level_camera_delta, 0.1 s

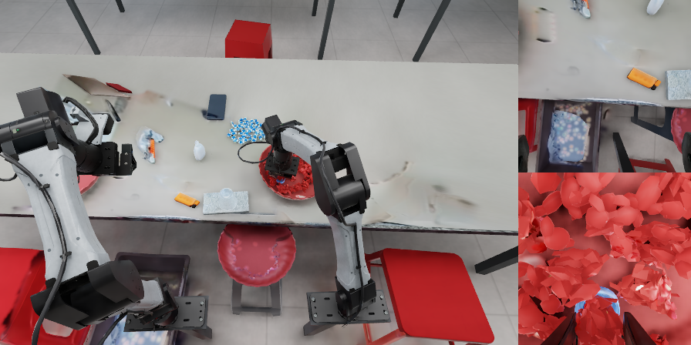R 78 812 528, 3 99 10, 97 -1 -24, 29. L -339 531 375, -1 89 45, 100 -1 4, 98. Camera 844, 0 83 56, 100 0 0

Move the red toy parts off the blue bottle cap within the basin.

R500502499500500500494 L500500500500500500500
